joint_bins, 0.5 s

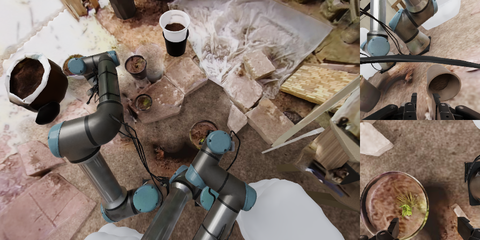R joints 57 -140 134 -88 -88 -118, 228 -130 235, 8 -2 -100, -99 8 -8, 87. L joints 107 -48 66 -48 -106 35, 444 353 156, -72 -51 -48, -15 78 -61, 26. Camera 107 1 1095, 29 0 -96, 0 -100 0

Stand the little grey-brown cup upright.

128 128 128 128 128 128 255 126 121 151 110 127 127 76
